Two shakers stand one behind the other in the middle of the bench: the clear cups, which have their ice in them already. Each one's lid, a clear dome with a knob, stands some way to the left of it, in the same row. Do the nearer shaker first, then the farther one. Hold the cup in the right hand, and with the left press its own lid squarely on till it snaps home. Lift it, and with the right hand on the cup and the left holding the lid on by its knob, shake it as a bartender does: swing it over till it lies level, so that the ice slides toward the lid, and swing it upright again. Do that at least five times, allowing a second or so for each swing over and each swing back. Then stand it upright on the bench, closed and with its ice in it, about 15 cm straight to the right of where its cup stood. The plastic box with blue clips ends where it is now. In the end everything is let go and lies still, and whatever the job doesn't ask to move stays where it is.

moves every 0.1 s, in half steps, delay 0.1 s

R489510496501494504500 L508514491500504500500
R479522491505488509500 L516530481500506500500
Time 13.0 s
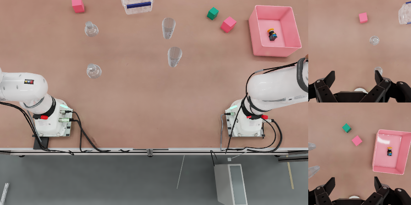C571 R634644453498600496599503510089e629587338 L363633447498600498600502501089e364587333

R470530489506484513500 L523544472500510500500
R460534484510480518500 L528552462502512499500
R449540475514476522500 L532556451504514499500
R440544467517470525500 L534558444504516499500
R435550458519468528500 L536558437506518498500
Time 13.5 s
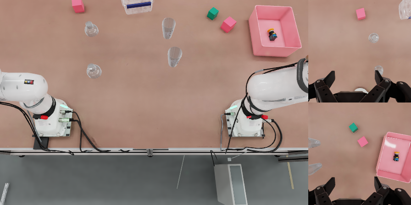C571 R628652453489599498597511523089e629587335 L368643444497600496600502496089e365587329

R431554454519466531500 L537560436506518498500
R430556452519464531500 L537562436506518498500
R430558455519464531500 L539562438505516496500
R429556458522464531500 L537562439505516496500
R429556458522466531500 L539562441506516495500
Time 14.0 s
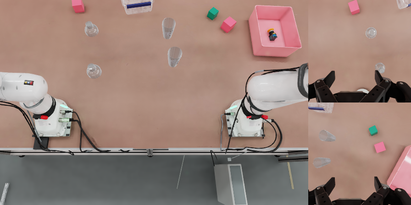C571 R617664448474596501587523543089e629586328 L373654437496600496599503488089e365587320

R431554459520466533500 L537562442506518495500
R431554459520466533500 L539562441506518495500
R431552462520466533500 L539560441506518495500
R431552462522466531500 L540560442506516495500
R431552462520466530500 L540558442506516495500
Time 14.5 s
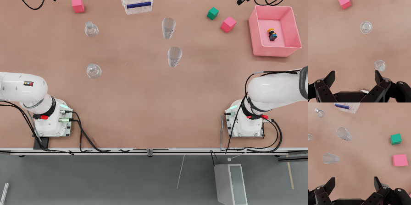C571 R603678442453588501567534566089e631587325 L380668428497600497598503478089e365587312

R430550465520466530500 L538558443506516495500
R432550466519466531500 L538558443506518495500
R433554471519466531500 L538558443506518495500
R432558476519466531500 L538558443506518495500
R433564481519466531500 L537556445506516495500
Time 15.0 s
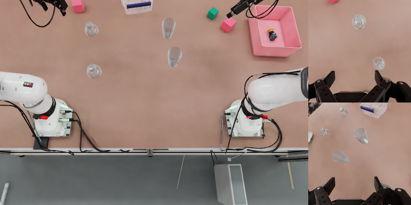C571 R591688434438578496542537583089e631587328 L386680420497600497595502470089e365588307

R433566484518466530500 L537556445505516493500
R434566485516468528500 L537556445505516493500
R433566484515468529500 L537556445506516495500
R432564482515466529500 L538556446506516495500
R432562479515464532500 L538556446506516495500
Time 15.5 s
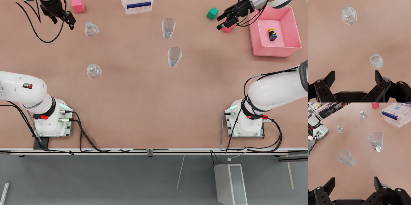C571 R580700430428568489518534592089e630587337 L392691413497600497593502463089e364589304

R433560481515464532500 L537554447506518495500
R433558484515464532500 L537554447506518495500
R431558488515466532500 L535554449506516495500
R428560490515466532500 L535554449505516493500
R427562489515464532500 L535554449505516493500
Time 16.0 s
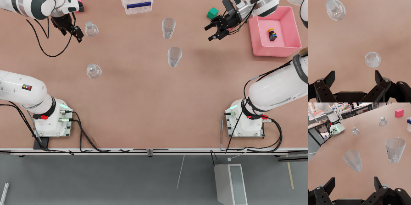C571 R568713423420554475487525596089e624592355 L399705404497600498589501454089e363589302

R427562489513464531500 L535554449505516493500
R426562490513464531500 L536556450505516496500
R426562490513466531500 L536556450505516496500
R430556492513468531500 L535554454503516495500
R445540497510478523500 L528542465503512495500
